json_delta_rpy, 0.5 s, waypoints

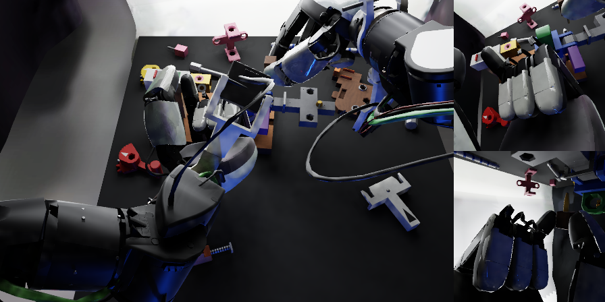R 513 -23 110, 22 90 -37, -97 25 4, 15, tips 40 92 66, 43 51 71, 23 74 4, 38 72 -9, 49 71 -26. L 467 98 139, 79 60 11, 46 -47 -75, 18, tips 34 -95 73, 34 -49 74, 17 -76 7, 31 -76 -4, 42 -80 -24. Camera 138 46 463, 56 0 -83, -4 -100 -3

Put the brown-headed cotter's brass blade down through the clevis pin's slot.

{"right": {"position": {"x": 0.7, "y": 1.0, "z": -8.3}, "rotation": {"roll": 1.2, "pitch": 0.3, "yaw": -0.1}, "grip": 0.00, "thumb": {"thumb_x": 0.0, "thumb_y": 0.6, "thumb_z": 0.1}, "index": {"index_x": 0.0, "index_y": -0.2, "index_z": 0.1}}, "left": {"position": {"x": 4.8, "y": 4.3, "z": -0.4}, "rotation": {"roll": 1.5, "pitch": -2.1, "yaw": 1.0}, "grip": 0.26, "thumb": {"thumb_x": 0.0, "thumb_y": 0.5, "thumb_z": -0.1}, "index": {"index_x": 0.0, "index_y": -0.9, "index_z": -0.3}}}
